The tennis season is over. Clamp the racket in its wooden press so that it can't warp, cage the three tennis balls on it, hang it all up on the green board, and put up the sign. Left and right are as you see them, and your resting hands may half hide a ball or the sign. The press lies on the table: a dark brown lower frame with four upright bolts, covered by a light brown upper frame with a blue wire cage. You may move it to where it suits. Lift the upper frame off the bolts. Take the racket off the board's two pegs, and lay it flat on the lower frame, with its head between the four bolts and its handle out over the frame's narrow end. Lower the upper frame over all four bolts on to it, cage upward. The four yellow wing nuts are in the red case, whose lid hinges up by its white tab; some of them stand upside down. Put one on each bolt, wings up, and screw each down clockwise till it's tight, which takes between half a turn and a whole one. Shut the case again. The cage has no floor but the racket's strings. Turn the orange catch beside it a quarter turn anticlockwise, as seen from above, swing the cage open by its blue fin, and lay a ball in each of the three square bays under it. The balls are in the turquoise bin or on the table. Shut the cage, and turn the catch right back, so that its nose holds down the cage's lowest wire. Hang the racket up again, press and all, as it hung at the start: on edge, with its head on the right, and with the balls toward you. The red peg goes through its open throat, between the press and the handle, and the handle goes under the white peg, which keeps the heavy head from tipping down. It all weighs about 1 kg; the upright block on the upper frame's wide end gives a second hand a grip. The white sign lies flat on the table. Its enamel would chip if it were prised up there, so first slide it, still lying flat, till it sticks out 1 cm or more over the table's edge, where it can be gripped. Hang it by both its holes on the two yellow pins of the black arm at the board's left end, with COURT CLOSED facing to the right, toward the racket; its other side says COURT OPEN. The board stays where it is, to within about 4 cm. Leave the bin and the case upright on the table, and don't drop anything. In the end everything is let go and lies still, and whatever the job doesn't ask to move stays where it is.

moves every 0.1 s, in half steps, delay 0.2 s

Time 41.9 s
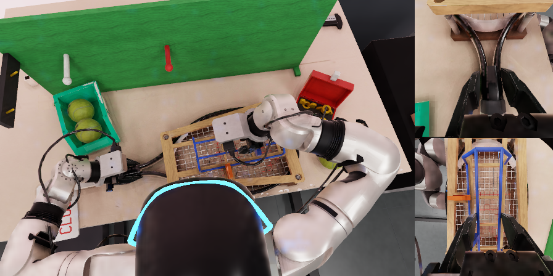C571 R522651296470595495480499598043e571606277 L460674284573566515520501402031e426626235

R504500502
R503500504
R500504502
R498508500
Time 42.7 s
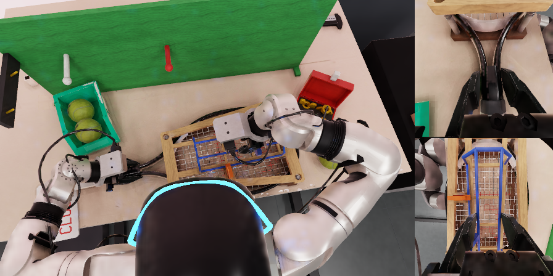C571 R522652297469595494480499598043e571607277 L460674284573566515520501402031e426626235

hold
hold
hold
hold
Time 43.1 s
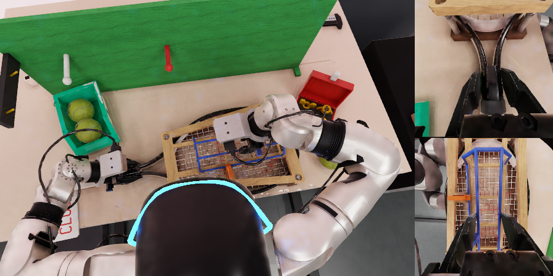C571 R522652296469595494480500598043e571607276 L460674284573566515520500402031e426626235

hold
R498508500
R498518500
R498524500 L500500500500500500523
R498526500502498500490 L500500500500500500523
R498516500 L500498504502500500519
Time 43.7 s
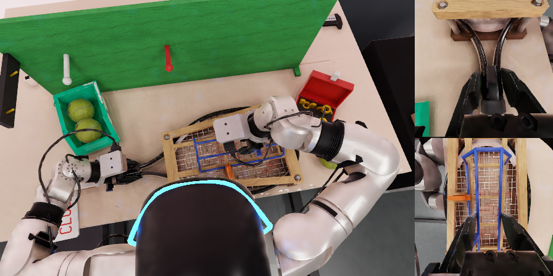C571 R522655296469595494481500598043e571608276 L460674284573567514520499402034e426626235

R498508500 L502490516510500499500
R498502500500498500520 L502490516508500499500
R498502500500498498520 L502490514508500499500
R498502500500498498517 L501494510
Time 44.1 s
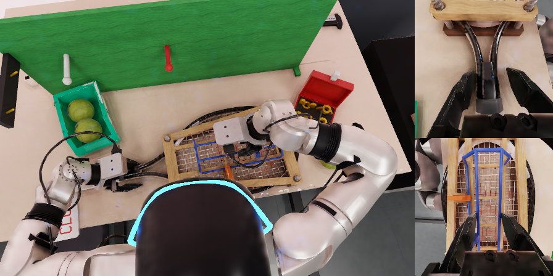C571 R522657296468595494480499598052e571609276 L460675283573567513520498402053e426626235

L501496504
hold
hold
hold
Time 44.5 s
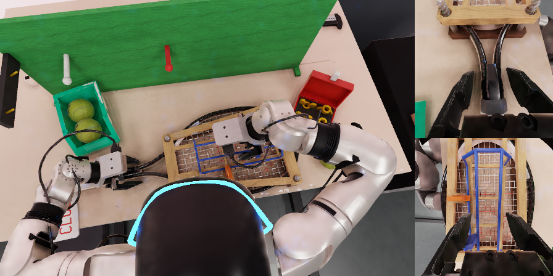C571 R522657296469595494479499598061e571608276 L460675284573567515520499402053e426626235

R510470503
R518442504
R516444504
R517462506499516508491 L478480495
R525474513499530510491 L457458491
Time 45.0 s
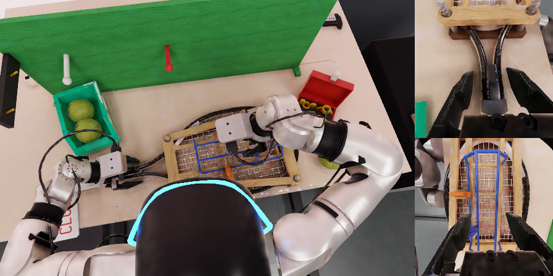C571 R524650298471595496479497598061e572606275 L460674284573567515520500402053e426625235

R521480513501528508495 L463462491
R526484515503530510493 L490458503513496496500
R540490517503536510493 L513454510523494493500
R562496520502544512492 L530444518535494492505
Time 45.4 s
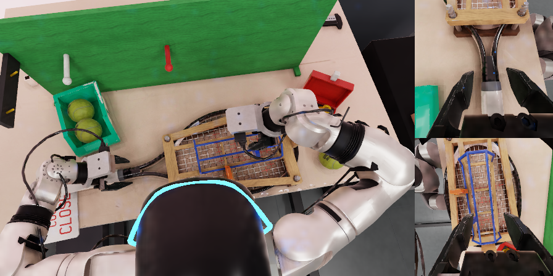C571 R528647300467594502494496600051e575603270 L455669283573567516520501402053e425620233

R566500520502544514495 L545440526544494489505
R570508519502542514492 L545442526543494491500
R566510520504536515494 L541446523539494491500
R556510517504528513500 L534454520533496494500
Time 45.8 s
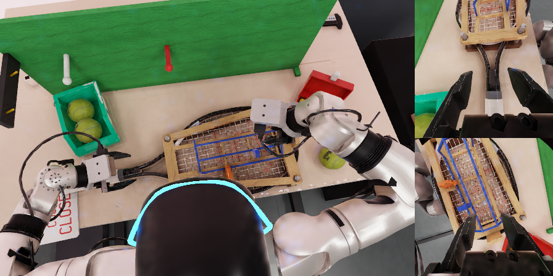C571 R541649302464593511523497597041e580601262 L460661285574559532525521405058e424616229

R556510519507528511500 L530460518531496494500
R562514520505530511500 L530462516531496496500
R568520517503530510500 L531462514529496496500
R570520519503532510500 L531462514529496496500
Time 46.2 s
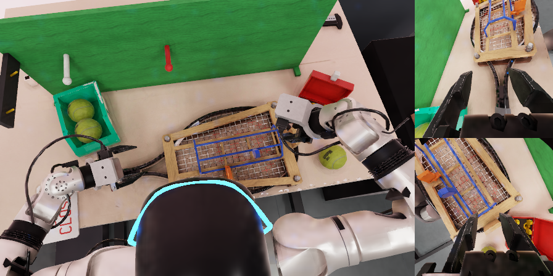C571 R553652305463591520540496592038e581598256 L466653288575549545529538412058e424614226

R576520520503532510500 L531462514531496496500e504518486
R576520520503532508500 L529466514529494496500e504522486
R580520520503534508500 L529468512529494496500
R578520522503536508500 L529468512529494496500
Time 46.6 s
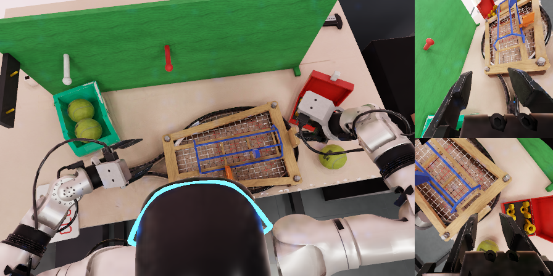C571 R566656308463588529557498582038e582598254 L472645292575535556533554423058e425616224

R576518522503534508500 L529468512527494495500
R576516520503534508500 L529470510525496497500
R570514517503532506500 L527474507523496497500
R565510514503528506500 L525478507521496497500
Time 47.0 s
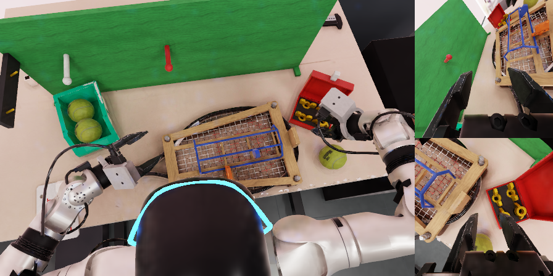C571 R577660312465587536570499571038e582601255 L476639294574524563536565433058e425619224

R555506511503524504500 L520484504517496496500
R541504507502516502500 L514492502508498499500
R524500503502510500500e502514498 L514494502508498499500
R514498500 L516490504510498497500
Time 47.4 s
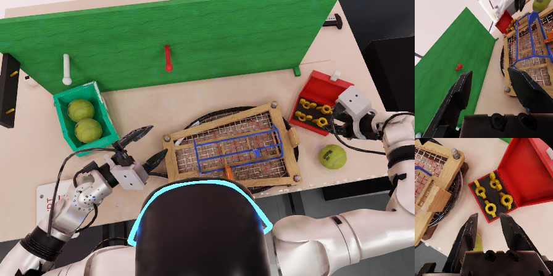C571 R585663314467585541579501561038e582605257 L480635295573515567539572442058e426622225

R510494501 L516490504512498498500
R503486508 L514492502508498497500
R506492503 L512494501508498499500
R506494501 L512492501508498497500
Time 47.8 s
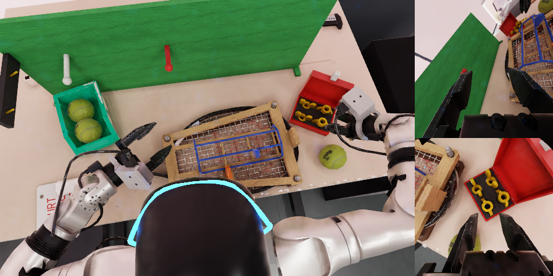C571 R586663314467585542580501561038e583606257 L482632296572509569540575448058e426624226

R506496499 L512492503508498497500
R504498499 L510496501
R504498499 L506502499
L504504499
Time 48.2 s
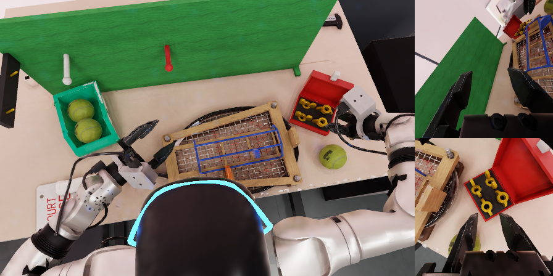C571 R586662314468585542580500560038e583606257 L484630297571504570541578453058e426625227

L502504498
L502504498
L502504498
L502504498
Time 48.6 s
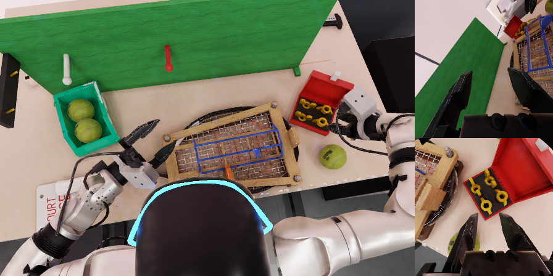C571 R587662314468585542580500560038e583606257 L484630297571504570542578453058e427626227

hold
hold
hold
hold
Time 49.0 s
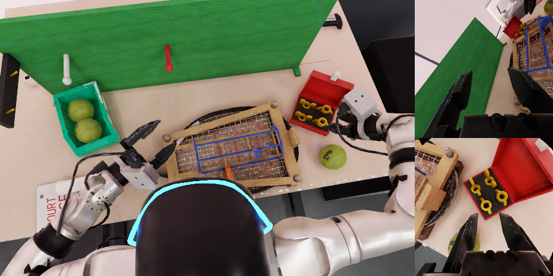C571 R587662314468585542580500560038e583607257 L484631297571505570542577452058e427626227

R491518507498502502500
R486534512
R484546516
R490548515
R495536509
R500522504
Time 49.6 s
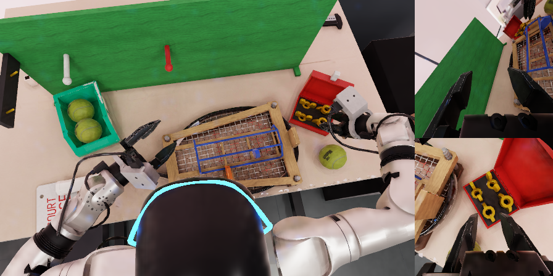C571 R583668317466584543580502559038e582610259 L484631297571505570542577452058e427626227

R504510500
R500508498
R500506498498500498462
R498506498498500498462
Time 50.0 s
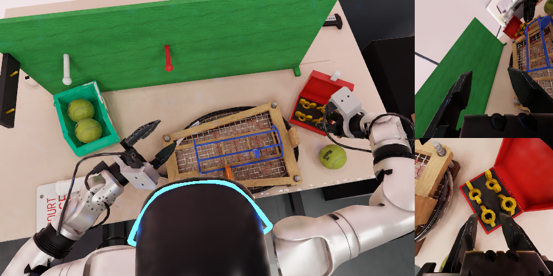C571 R583670318467584543581502559038e582612260 L484631297571505570542577452058e427626227

R499506496496500500476
R500506496496500500477
R500506496498498500477
R500502498
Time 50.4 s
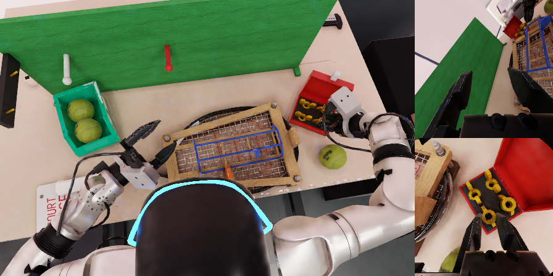C571 R583670318468584543581501559024e582612260 L484631297571505570542577452058e427626227

R500500498
R500494498
R500490498
R500482498
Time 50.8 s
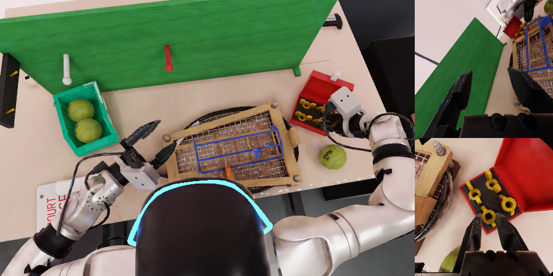C571 R583670318468585542580501559024e582612260 L484631297571505570542577452058e427626227

R500474500
R490452499497500506490
R480432498494498513490
R453422492486494529490
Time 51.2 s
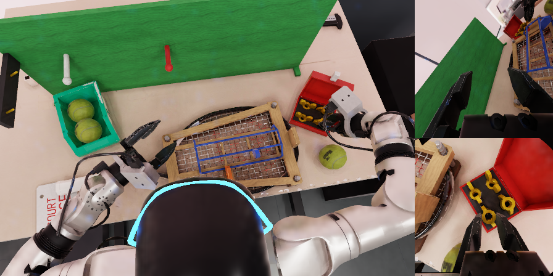C571 R583667317468586540580501560024e582610260 L484631297571505570542577452058e427626227

R433424488481492536490
R423436484479492538490
R426446483482492534490
R435460488484494528490
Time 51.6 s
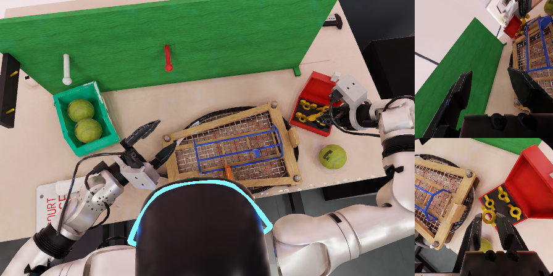C571 R572653315449581529575525562024e581606261 L484631297571505570542577452058e427626227

R431462489486492529490
R423464490486492529490
R423464490488492529490
R416466492488492533490
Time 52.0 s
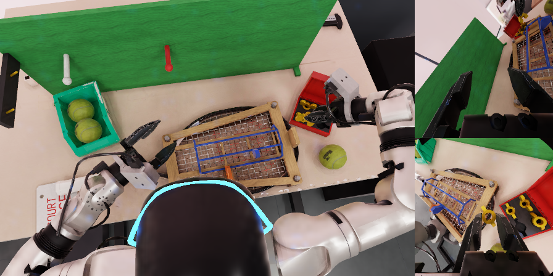C571 R563649313439577520569539561024e580605263 L484631297571505570542577452058e427626227

R412466493488492533490
R414466493488492533490
R412466491488492533490
R410468491488492533490
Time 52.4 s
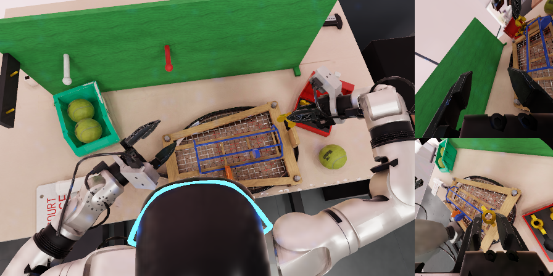C571 R548645311425566510558557558024e579607266 L484631297571505570542577452058e427626227

R414468493488492531490
R414468493488492533490
R412468493488492535490
R420470494490492533490
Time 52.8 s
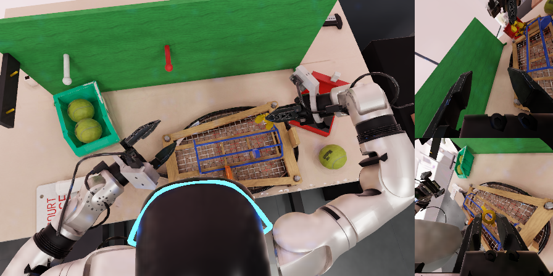C571 R536643310417555502547569555024e577609269 L484631297571505570542577452058e427626227

R418468492490492535490e479534526
R416468493487492537490e474538527
R428468495490492533490
R430464497490492533490
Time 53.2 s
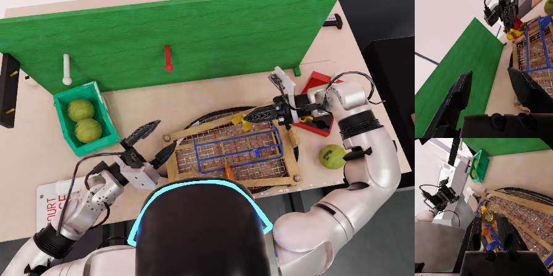C571 R520641308407537493529583548024e573615274 L484631297571505570542577452058e427626227

R424464494487492537490
R438466494490492533490
R440464496488492535490
R440468496487492537490
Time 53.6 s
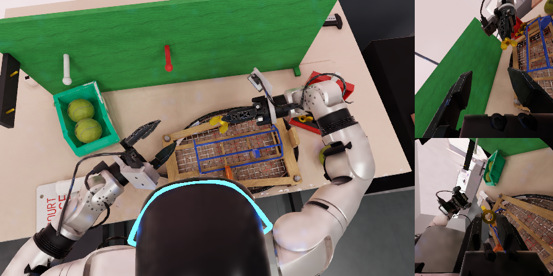C571 R510638307403522487515589542024e568621277 L484631297571505570542577452058e427626227

R448468495490492533490
R456468496490494529490
R460470495490492529490
R458468495490492529490
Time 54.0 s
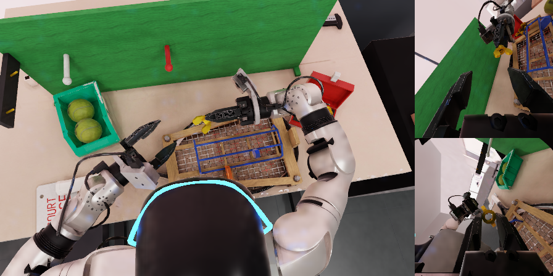C571 R501636306402504482498594534024e562625280 L484631297571505570542577452058e427626227

R470472498495494524490
R476474499495494522490
R478472497495494522490
R478476495496494518490
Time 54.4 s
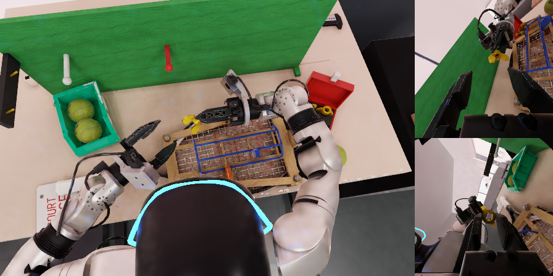C571 R496635306402492480487595528024e559628281 L484631297571505570542577452058e427626227

R480476496498494518490
R478474495498494520490
R478476497498494518490
R484480498499496512490
